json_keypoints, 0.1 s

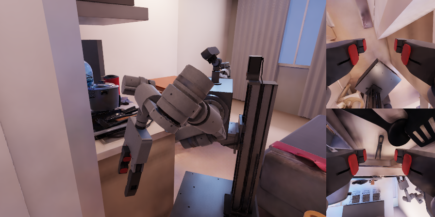R 430 -340 94, 32 78 -54, -93 38 1, 106. L 393 439 151, 28 2 -96, 63 -76 17, 106. Base. Head -13 40. Camera 10 1059 753, 30 -89 -34, -95 -32 0
{"right": {"points": [391.7, -433.2, 158.4, 487.8, -363.4, 93.2, 371.2, -315.6, 94.2]}, "left": {"points": [359.6, 436.8, 265.8, 432.4, 391.1, 161.0, 353.5, 487.1, 140.0]}, "base": [0.0, 0.0, 0.000], "head": [-0.220, 0.699]}

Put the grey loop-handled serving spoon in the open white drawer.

{"right": {"points": [390.2, -435.6, 161.4, 486.2, -365.3, 96.4, 369.4, -318.1, 97.1]}, "left": {"points": [359.7, 436.8, 265.9, 432.4, 391.3, 161.0, 353.4, 487.2, 140.3]}, "base": [0.0, 0.0, 0.001], "head": [-0.219, 0.698]}
